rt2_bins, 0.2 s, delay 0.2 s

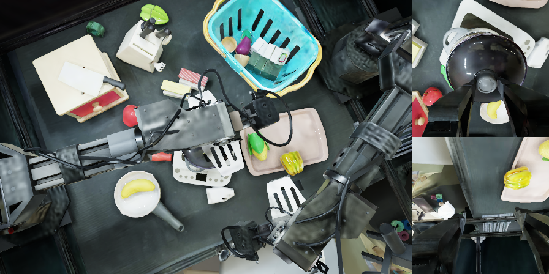R -251 -122 168, -5 -35 -94, 100 -7 -3, 60. L -53 -7 156, 1 1 -100, -100 -1 -1, 25. Camera -105 26 714, 11 -6 -99, -40 -92 1

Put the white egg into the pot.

0 128 128 128 128 128 128 0 129 128 124 128 129 129 255
